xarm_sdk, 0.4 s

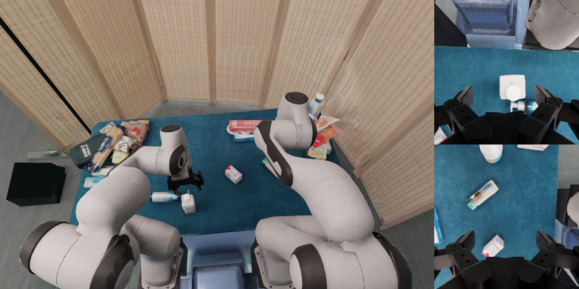R 325 -244 302, -3 -1 -100, -100 -2 3, 85. L 207 127 195, -34 -10 -93, -15 99 -6, 84. Camera -187 -6 1192, 53 1 -84, 0 -100 -1
right.set_servo_cartesian([324.8, -244.3, 301.8, 178.1, -0.3, -88.9])
right.set_gripper_position(850)
left.set_servo_cartesian([206.9, 127.1, 195.2, -176.6, -20.7, -172.8])
left.set_gripper_position(845)

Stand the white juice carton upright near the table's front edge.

left.set_servo_cartesian([203.4, 142.8, 198.8, -180.0, -20.2, -171.0])
left.set_gripper_position(850)
